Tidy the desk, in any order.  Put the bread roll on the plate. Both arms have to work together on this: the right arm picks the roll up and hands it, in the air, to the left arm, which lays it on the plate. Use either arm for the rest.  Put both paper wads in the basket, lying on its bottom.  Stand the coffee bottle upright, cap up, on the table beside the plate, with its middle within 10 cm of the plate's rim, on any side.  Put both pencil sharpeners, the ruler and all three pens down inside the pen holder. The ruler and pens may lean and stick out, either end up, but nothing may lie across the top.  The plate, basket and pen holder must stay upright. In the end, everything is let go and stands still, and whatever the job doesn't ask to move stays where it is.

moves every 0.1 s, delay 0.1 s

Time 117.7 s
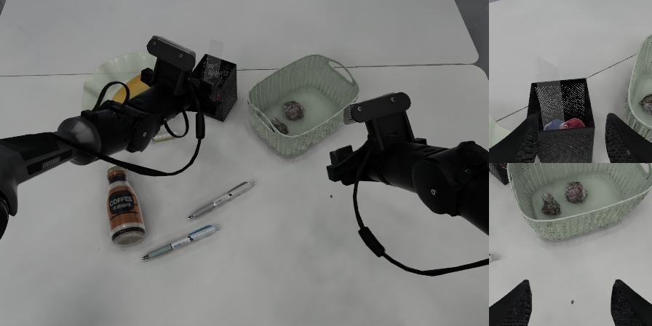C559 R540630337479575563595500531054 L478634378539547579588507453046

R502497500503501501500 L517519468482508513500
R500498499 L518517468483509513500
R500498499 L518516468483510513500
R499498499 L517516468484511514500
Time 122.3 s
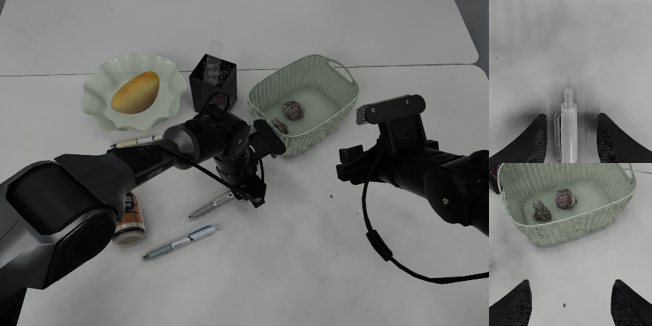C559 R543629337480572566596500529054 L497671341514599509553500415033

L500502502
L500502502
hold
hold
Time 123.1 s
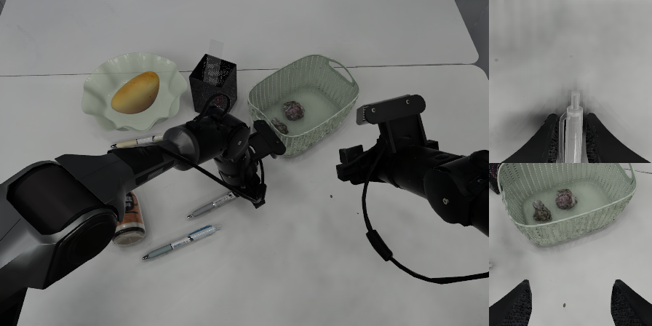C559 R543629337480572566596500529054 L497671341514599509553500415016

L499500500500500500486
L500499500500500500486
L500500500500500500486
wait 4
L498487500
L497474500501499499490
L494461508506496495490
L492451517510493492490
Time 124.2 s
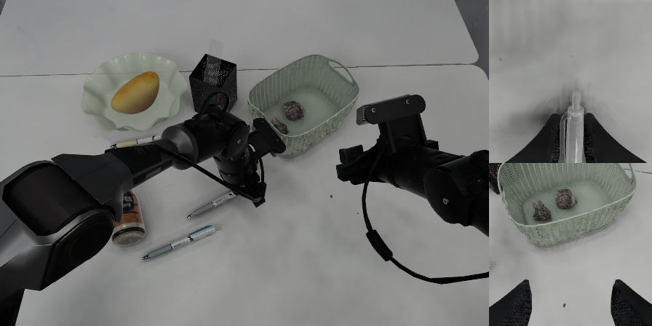C559 R543629337480572566596500529054 L497668341515598510554501416015

L490450526515491488490
L489452532518489486490
L490453534519489485490
L490453534519489485490
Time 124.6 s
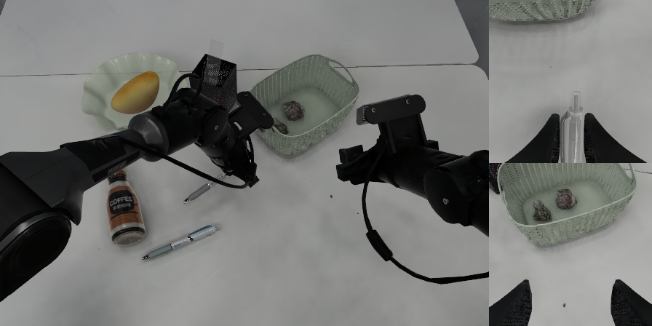C559 R543629337480572566596500529054 L494654347524593526562506421015

L490452534520489485490
L490451534520489485490
L490450535520490484490
L490450535520491484490
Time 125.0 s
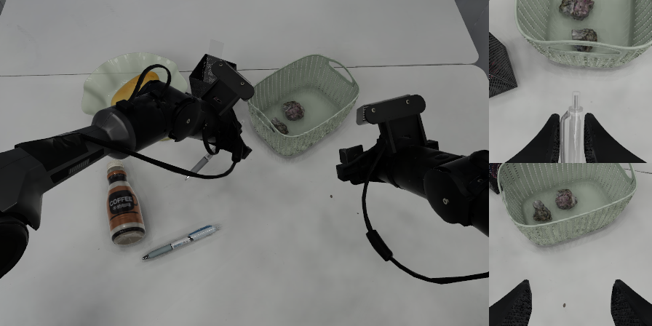C559 R543629337480572566596500529054 L491642357534582547571510431015

L489449534521491484490
L490448533521491483490
L489447533521491483490
L488446533521492483490
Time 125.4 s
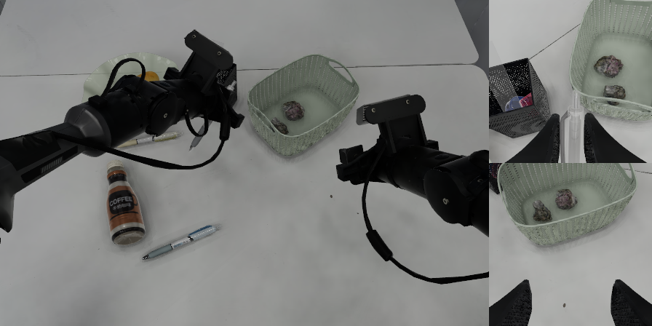C559 R543629337480572566596500529054 L489629368541563566580511441015

L488446533521493483490
L488445532522493483490
L487452535521493483490
L486460536520494485490
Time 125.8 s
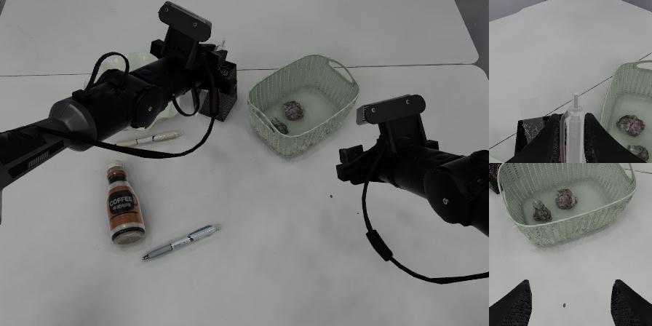C559 R543629337480572566596500529054 L485615378544540580586508449015

L488470531515495488490
L489482528512496490490
L491489525510497492490
L492492523509497493490
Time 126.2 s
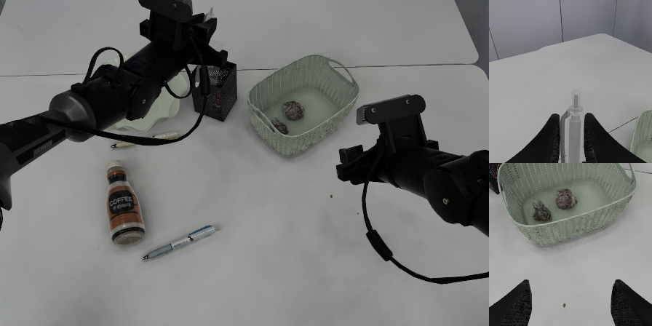C559 R543629337480572566596500529054 L482609388543522588589504455015

L493492520508498495490
L493491517507498496490
L494490514506498496490
L495490513506498496490
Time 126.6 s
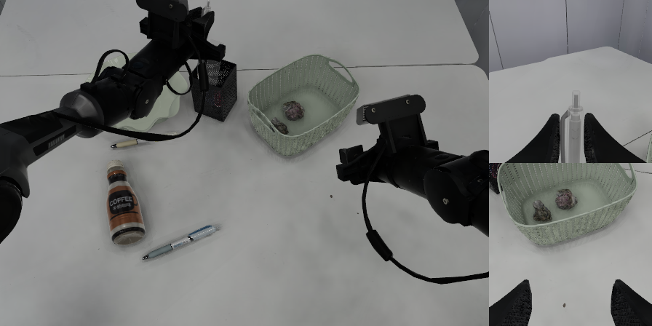C559 R543629337480572566596500529054 L480610393542516589590503457015

L495490512506498496490
L494490512505498496490
L494491512505498496490
L495490509504498497490
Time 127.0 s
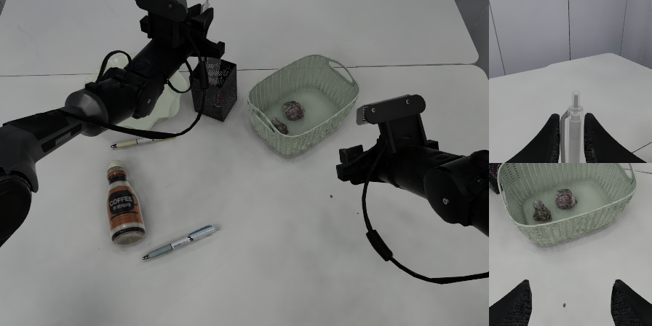C559 R543629337480572566596500529054 L480611396541512590591502458015

L496490507503499497490
L496489505503499498490
L496489504503499498490
L497490504503499498490
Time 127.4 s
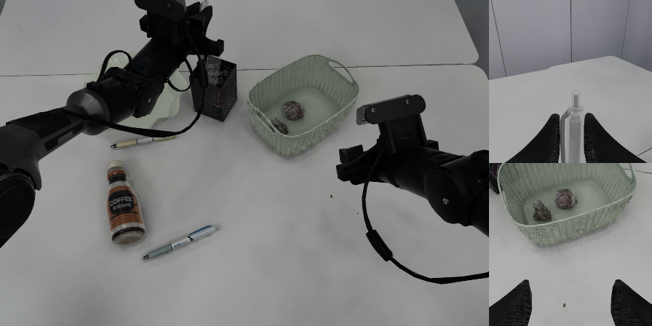C559 R543629337480572566596500529054 L479611397541511591591501459015

L497490504503499498490
L497492503
L498495502
L499498501
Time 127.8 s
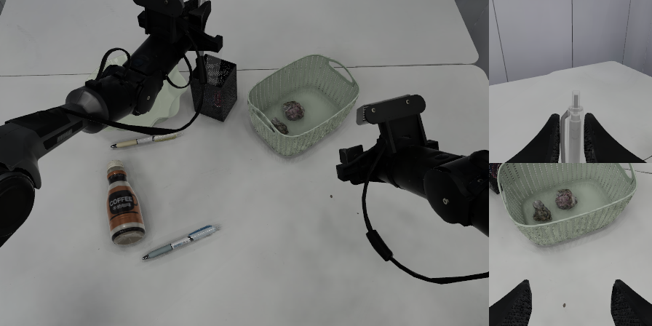C559 R543629337480572566596500529054 L479609398541508591591501459015

hold
hold
hold
hold
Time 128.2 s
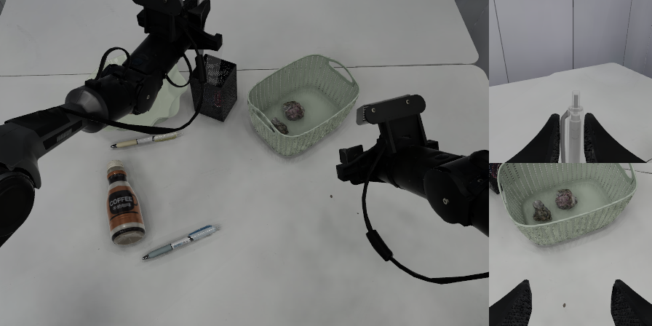C559 R543629337480572566596500529054 L478608398540507591591501459015

L499515500500500501509
L498530499
L498530499
L497536499
L496535498
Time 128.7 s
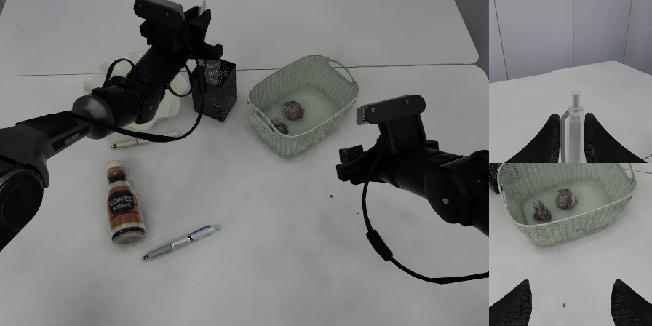C559 R543629337480572566596500529054 L478615398540507591591501459015

L496533498
L497524498
L498520498
L498518498
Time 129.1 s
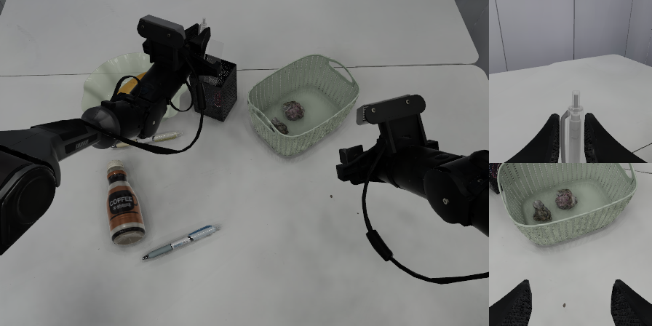C559 R543629337480572566596500529054 L477624398540507591591500460015

L498519498
L498519497
L498517497
L499515497
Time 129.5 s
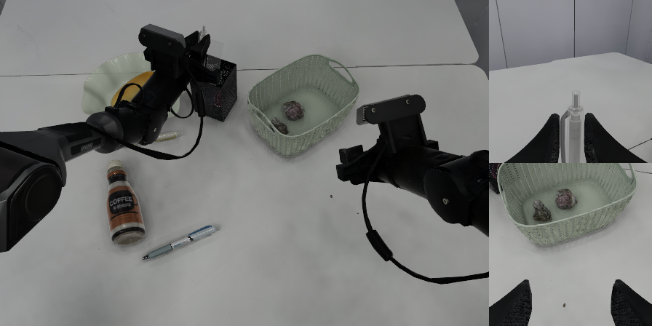C559 R543629337480572566596500529054 L477628398540506591591500460015

L499514498
L498514498
L498513498
L499510498
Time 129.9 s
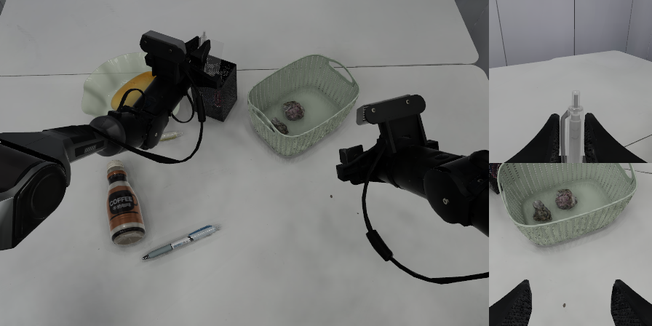C559 R543629337480572566596500529054 L477631398540506591591500460015

L499507497
L500506497
L500506497
L500505498
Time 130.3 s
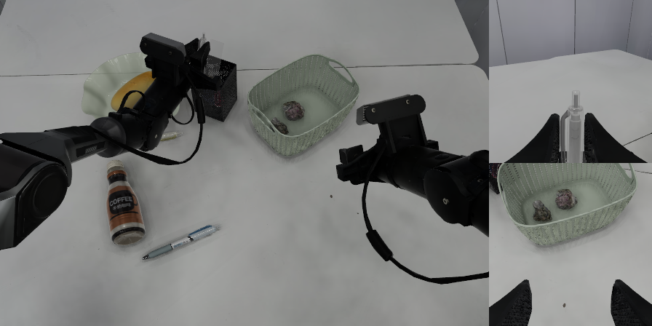C559 R543629337480572566596500529054 L476632398540506591592500460015

L500504498
L500503499
hold
hold
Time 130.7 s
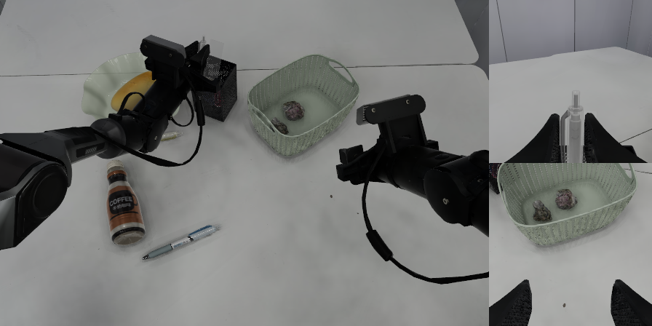C559 R543629337480572566596500529054 L476633397540507591592501460015

hold
L500500500500501500518
L500500500500501500518
L500500500500500500509
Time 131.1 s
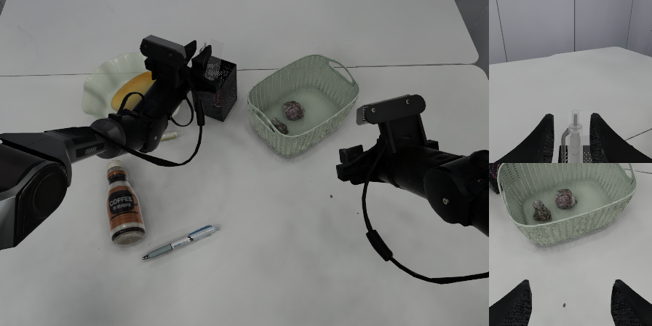C559 R543629337480572566596500529054 L476633398540507591591501459027

hold
hold
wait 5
L495497489499500500500
L491495478
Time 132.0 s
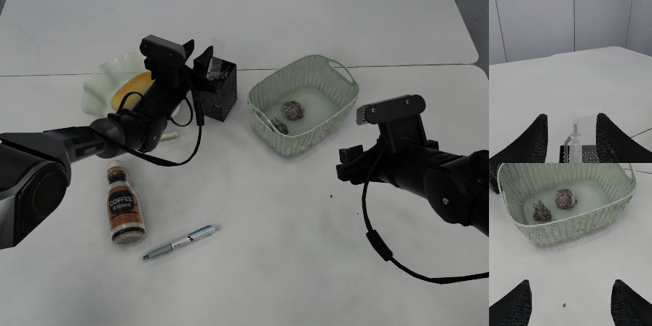C559 R543629337480572566596500529054 L476633397541508591591502459032

L492496467494501504500
L495494463491502508500
L500500463487503511500
L504508463483504514500
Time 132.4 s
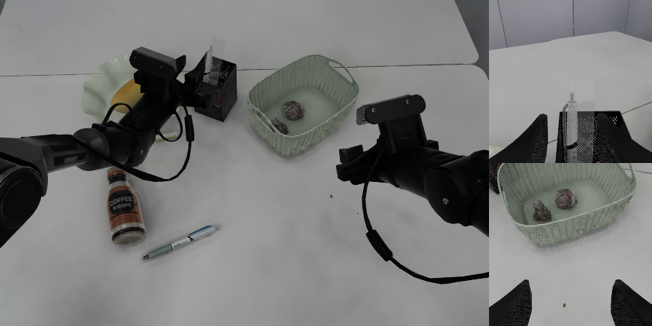C559 R543629337480572566596500529054 L472634387540518590591503459032

L508513462482505515500
L508515461482506516500
L508515460482507516500
L507515460482507516500
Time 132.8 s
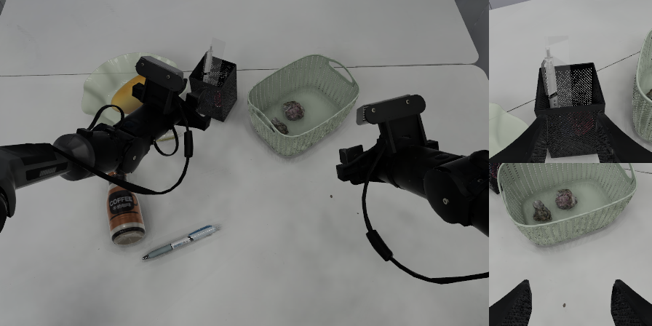C559 R543629337480572566596500529054 L474638375540541582588509453032

L507515460482508515500
L506515459482508516500
L505515459482509515500
L505515458483509516500
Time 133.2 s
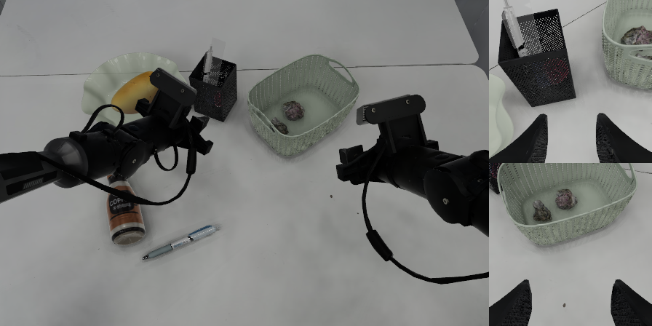C559 R543629337480572566596500529054 L475644362537563568582513444032

L505514458483510515500
L505514459483511515500
L505512460483511515500
L506509462484511514500
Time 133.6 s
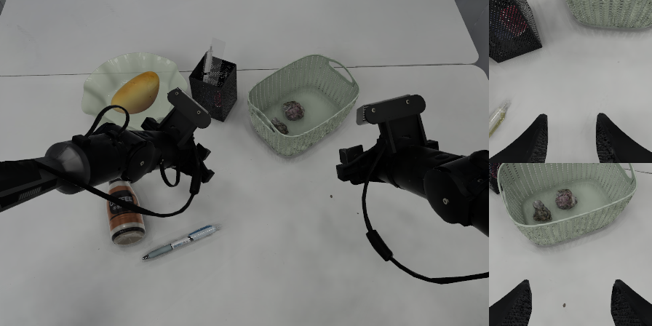C559 R543629337480572566596500529054 L476650349531581550573514433032

L506507463484511514500
L506507464485512514500
L505508464484512514500
L504510465484512515500
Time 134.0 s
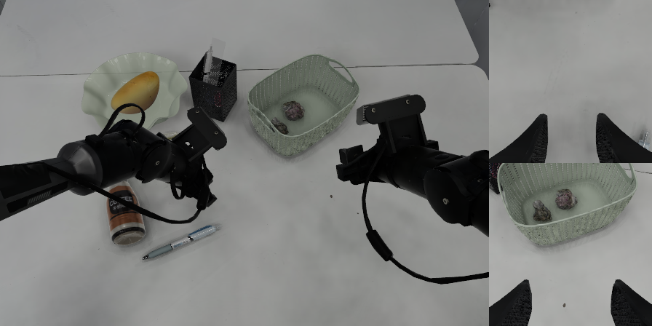C559 R543629337480572566596500529054 L478653337523592532562511423032

L503508475488508511500
L502508477489508510500
L502507479490508509500
L502507479490508509500
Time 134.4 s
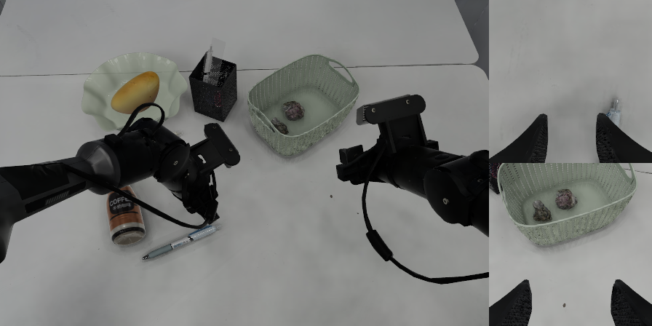C559 R543629337480572566596500529054 L478656329514597517554507416032

L501505484492506507500
L501504486493505506500
L502503487494505506500
L502503487494505506500
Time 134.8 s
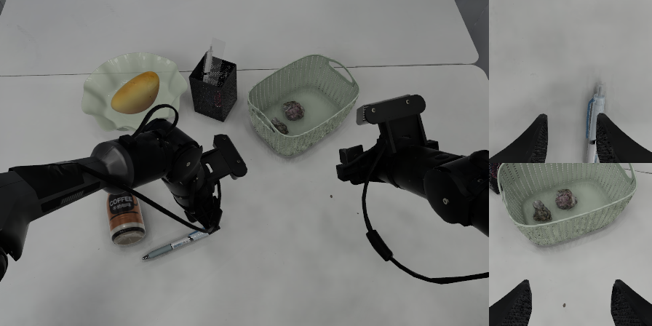C559 R543629337480572566596500529054 L479658325508599509549504413032

L502502487494504506500
L501502488494504505500
L501502488494504505500
L500502489495504505500
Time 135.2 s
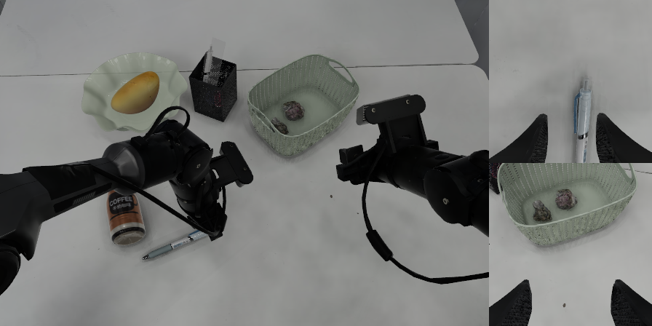C559 R543629337480572566596500529054 L479659321503600504545502411032

L501501491496503504500
L501500494497503502500
L500500496498502502500
L500499497
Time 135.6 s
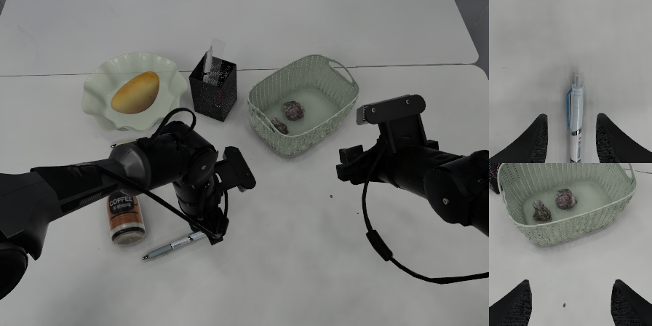C559 R543629337480572566596500529054 L479660320501600501543501410032

L500499497
L500499497
L500500497
hold
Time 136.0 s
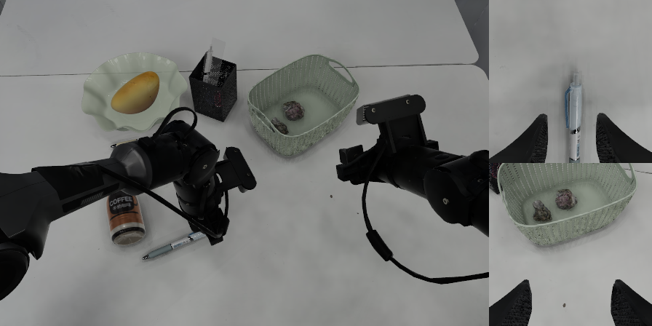C559 R543629337480572566596500529054 L479659319500600500543500410032

hold
hold
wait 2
L500509500
L501517500
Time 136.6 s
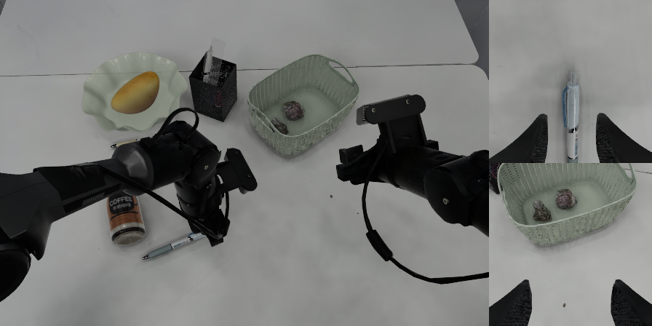C559 R543629337480572566596500529054 L479660319500600499542500409032

L501521500
L500521499
L500518499
L500514499501501499500
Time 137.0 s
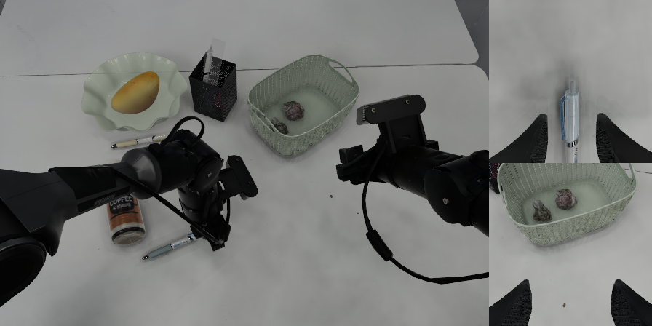C559 R543629337480572566596500529054 L479665319499600499542499409032

L499512500
L499512500
L499512500
L499512499
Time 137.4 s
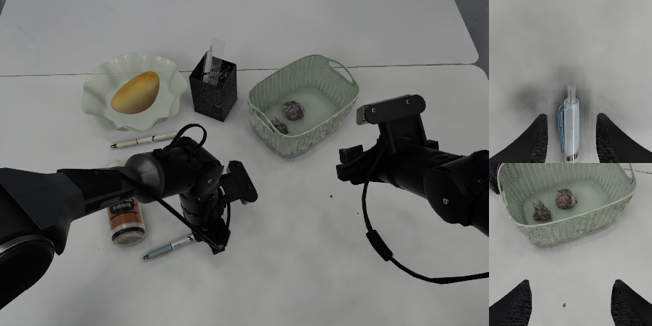C559 R543629337480572566596500529054 L480668318500600499541499409032

L499509499
L499506499
L499504499
L499503500
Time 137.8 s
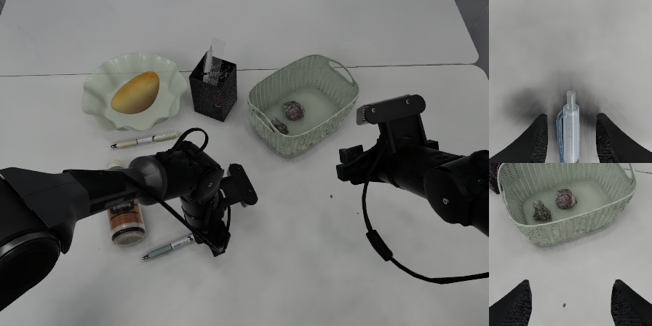C559 R543629337480572566596500529054 L480670318500600499541499409032

L498503499
L498503499
L499502500
hold
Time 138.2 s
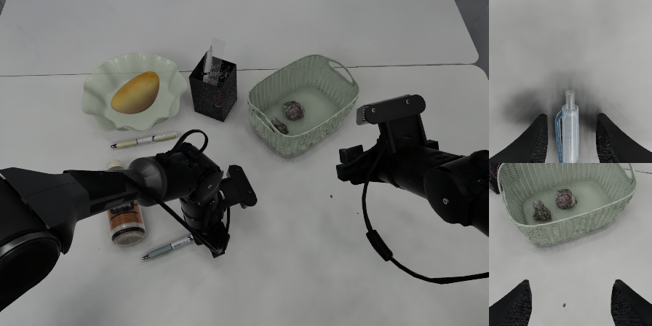C559 R543629337480572566596500529054 L480671318500600499541499409032

hold
L499500500500500500468
L499500500500500500468
L499500500500500500483
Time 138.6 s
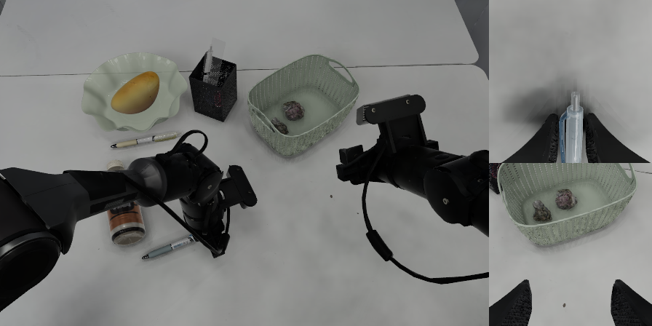C559 R543629337480572566596500529054 L480671318500600500541500409016

L499500500500500500486
L500500500500500500486
L500500500500500500486
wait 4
L500487501
L499475502501499499490
L500461509506497495490
L501450516511494491490
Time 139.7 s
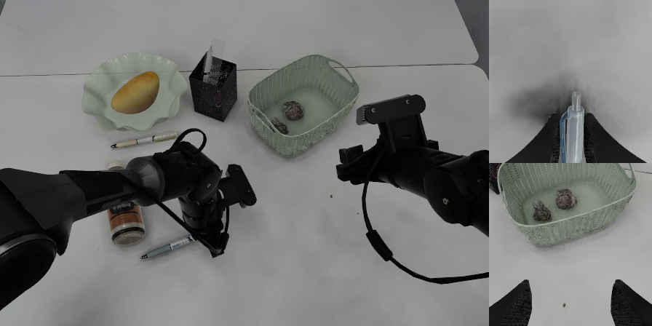C559 R543629337480572566596500529054 L479668318500600500541500409015

L501448522514492487490
L499451524516490486490
L500453526517490484490
L501452527518490484490
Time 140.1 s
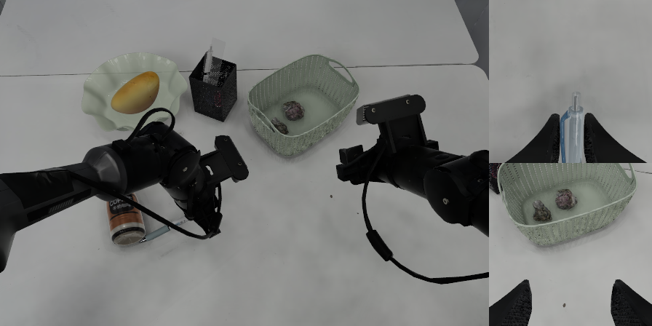C559 R543629337480572566596500529054 L480653324513598515548507413015

L501451529518490483490
L501450529518490483490
L500449529518490483490
L500448529518490483490
